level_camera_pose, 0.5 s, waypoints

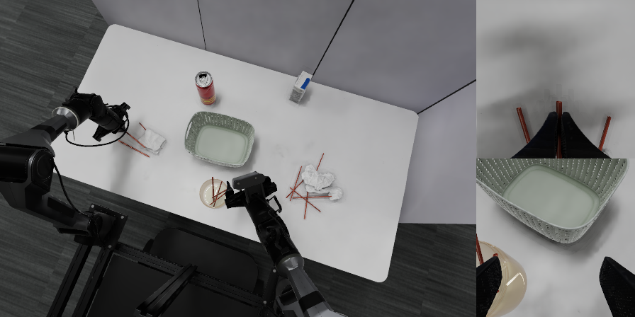R 10 812 113, -30 71 64, 94 8 34, 78. L -399 902 304, 0 100 4, 62 -3 78, 2. Camera 945, 0 98 22, 100 0 0
R503703278470571564594508534078 L400726326500600504562497578002

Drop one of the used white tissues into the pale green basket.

R534709284499596529589487544081 L428708320514596526594479527000
